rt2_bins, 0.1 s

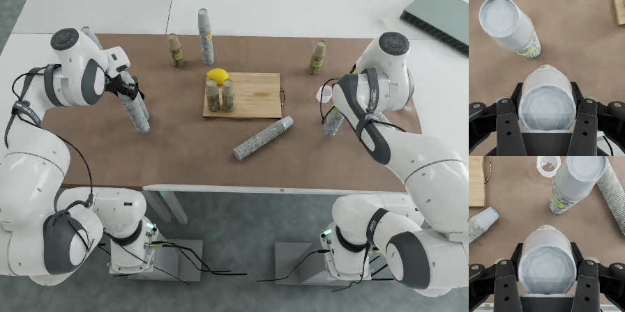R 380 -352 263, 27 0 -96, 1 -100 1, 52. L 377 391 263, 25 -7 -97, -25 -97 0, 52. Camera -272 -6 1130, 44 2 -90, 3 -100 -1

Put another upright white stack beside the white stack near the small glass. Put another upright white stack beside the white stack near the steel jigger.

0 131 123 125 128 128 128 107 129 131 125 128 128 128 104
